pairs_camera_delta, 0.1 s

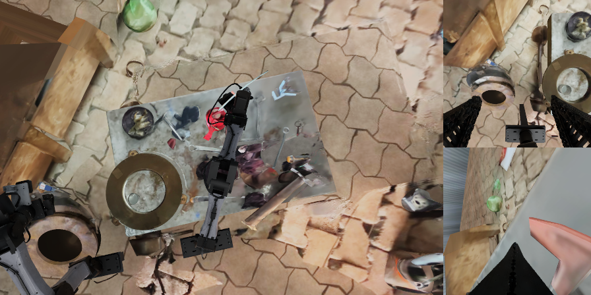R 17 -229 1495, -30 -57 76, 57 54 63, 0. L -619 180 1136, -11 -26 96, 98 -21 6, 94. Camera 1457, 0 -18 -98

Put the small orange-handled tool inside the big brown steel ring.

R: position x=+2 y=+6 z=+20 rotation rx=-0.2 ry=+0.1 rz=+0.1 | L: position x=+0 y=+0 z=+0
